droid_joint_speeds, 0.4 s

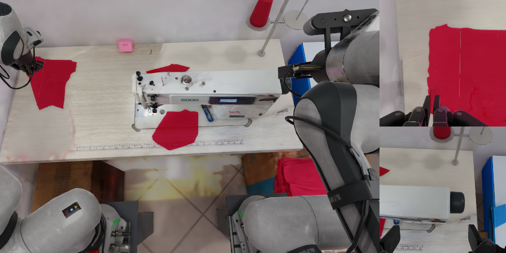R joints -1 -63 -9 -162 -7 127 -6, 353 -333 399, 48 -2 -88, 3 -100 4, 89. L joints 35 44 -12 -95 41 139 -6, 623 619 48, -1 34 -94, -1 -94 -34, 9. Camera 47 -31 896, 33 -3 -94, -6 -100 1

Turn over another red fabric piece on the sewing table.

[0.00, 0.00, 0.00, 0.00, 0.00, 0.00, 0.00, 0.00, 0.24, -0.34, -0.41, -0.06, -0.65, -0.42, 0.42, 1.00]
